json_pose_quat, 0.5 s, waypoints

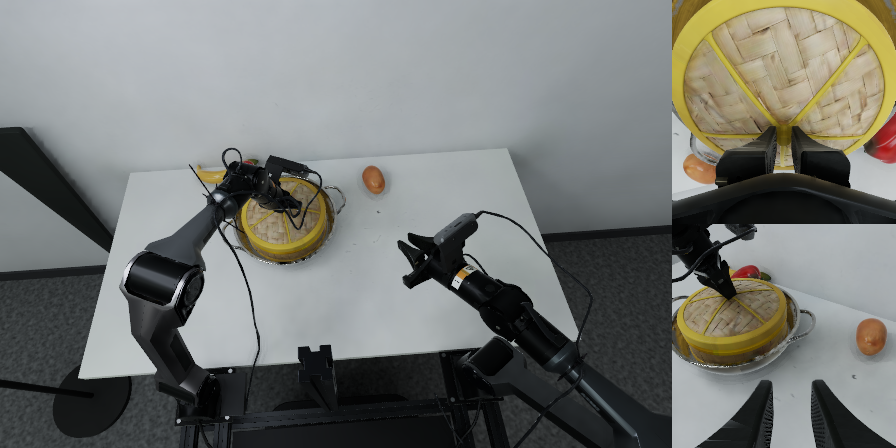R 220 -152 257, 76 52 -39, 56 -83 -3, 20. L 407 121 137, 32 -15 -94, 40 91 0, 13. Camera -97 1 914, 49 -2 -87, -6 -100 -2
{"right": {"position": [0.220, -0.152, 0.257], "rotation": [0.173, -0.799, -0.237, -0.525], "gripper": 0.020}, "left": {"position": [0.407, 0.121, 0.137], "rotation": [0.176, 0.203, 0.962, -0.038], "gripper": 0.013}}

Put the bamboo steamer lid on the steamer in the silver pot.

{"right": {"gripper": 0.021}, "left": {"position": [0.408, 0.121, 0.135], "rotation": [0.180, 0.203, 0.962, -0.039], "gripper": 0.030}}
